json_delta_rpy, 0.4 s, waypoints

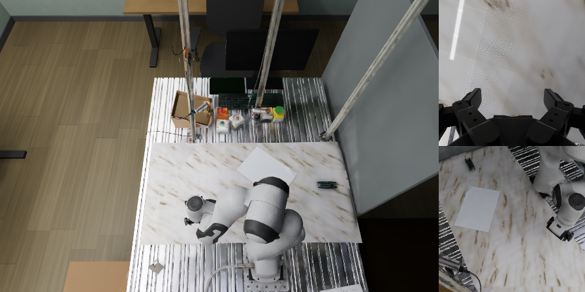R 139 341 75, 0 1 -100, 29 -96 -1, 85. Camera -189 232 1575, 46 0 -89, 0 -100 0

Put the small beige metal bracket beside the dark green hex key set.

{"arm": {"position": {"x": -110.1, "y": 108.4, "z": -1.2}, "rotation": {"roll": -0.1, "pitch": 0.0, "yaw": 20.2}}}
